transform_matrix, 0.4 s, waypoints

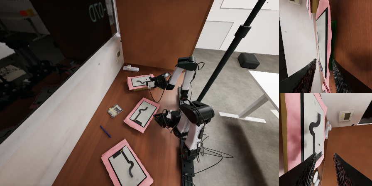R 336 -369 114, 73 -63 -27, 13 -25 96, 40. L 232 17 62, 84 -40 -37, -35 13 -93, 36. Camera 257 492 835, 15 -67 -73, -98 -21 0
right matrix: 0.672 0.132 0.729 0.336 0.734 -0.251 -0.631 -0.369 0.099 0.959 -0.265 0.114; gripper: 0.040
left matrix: -0.417 -0.346 0.841 0.232 -0.909 0.134 -0.396 0.017 0.025 -0.929 -0.370 0.062; gripper: 0.036

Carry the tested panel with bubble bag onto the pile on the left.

right matrix: 0.662 0.132 0.738 0.336 0.742 -0.249 -0.622 -0.368 0.101 0.959 -0.263 0.114
left matrix: -0.416 -0.362 0.834 0.248 -0.909 0.155 -0.386 0.011 0.010 -0.919 -0.393 0.040; gripper: 0.038
